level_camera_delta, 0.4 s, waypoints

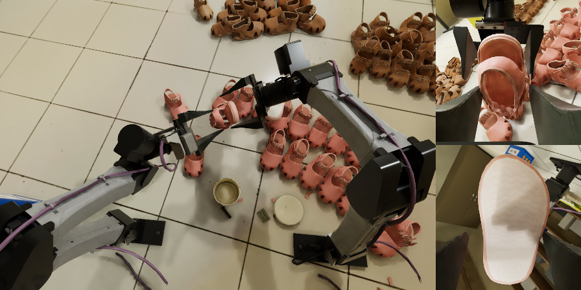R 12 495 279, -90 44 -7, 33 55 -77, 86. L -28 486 242, 94 -12 31, 33 52 -79, 53. Camera 722, -4 94 34, 100 4 0

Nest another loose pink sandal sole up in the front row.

R498490490492501503432 L500499501499500500460
